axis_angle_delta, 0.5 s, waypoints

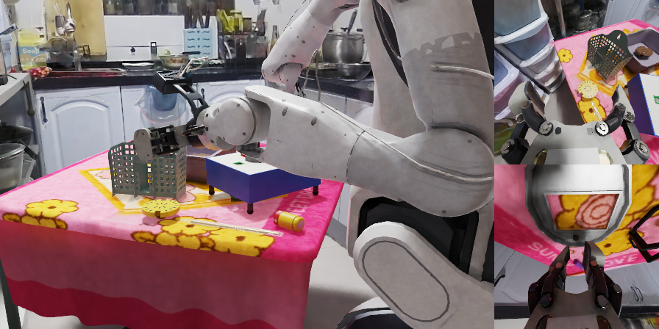R 490 -341 52, -1 -10 -100, 96 -27 2, 23. L 454 247 193, 95 -13 -29, -13 -99 0, 126. Camera -159 890 395, 52 -81 -28, -84 -54 0

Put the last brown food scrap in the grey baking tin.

right position: -0.1 -0.2 -1.7; rotation: -0.59 0.28 0.76 0.3; gripper: 2.4
